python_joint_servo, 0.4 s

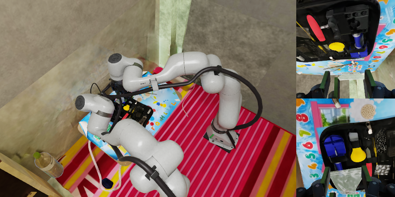R joints 15 18 17 -86 -5 104 124, 572 6 96, 0 1 -100, -100 0 0, 58. L joints 12 5 -24 -110 -40 116 -82, 564 55 99, -3 -62 -79, 100 -2 -2, 63. Camera -11 515 1231, 33 -44 -84, -80 -60 0
right.servo_j([0.256, 0.316, 0.302, -1.504, -0.096, 1.807, 2.170])
right.gripper.move(0.058)
left.servo_j([0.211, 0.096, -0.427, -1.922, -0.695, 2.028, -1.424])
left.gripper.move(0.063)

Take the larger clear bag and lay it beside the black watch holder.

right.servo_j([0.256, 0.318, 0.302, -1.501, -0.096, 1.807, 2.170])
right.gripper.move(0.018)
left.servo_j([0.198, 0.102, -0.427, -1.930, -0.698, 2.065, -1.433])
left.gripper.move(0.023)
